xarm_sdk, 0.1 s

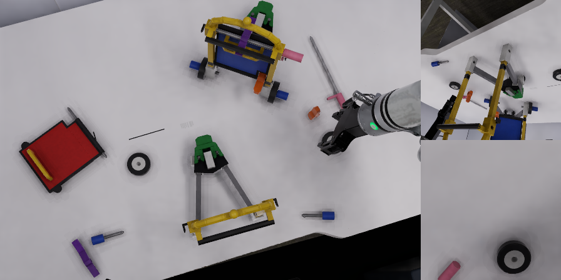R 352 -233 74, 18 20 -96, -72 70 1, 58. L 178 179 248, 58 -62 -53, 59 76 -25, 28. Camera 163 50 978, 25 -7 -97, -27 -96 0
right.set_servo_cartesian([352.4, -233.1, 73.8, 179.4, 15.3, -134.3])
right.set_gripper_position(784)
left.set_servo_cartesian([177.7, 179.4, 247.9, -154.4, 54.3, 163.3])
left.set_gripper_position(381)

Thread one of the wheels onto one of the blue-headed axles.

right.set_servo_cartesian([353.5, -236.0, 70.7, 180.0, 14.8, -133.8])
right.set_gripper_position(799)
left.set_servo_cartesian([187.7, 202.6, 227.3, -142.2, 36.9, 183.4])
left.set_gripper_position(400)
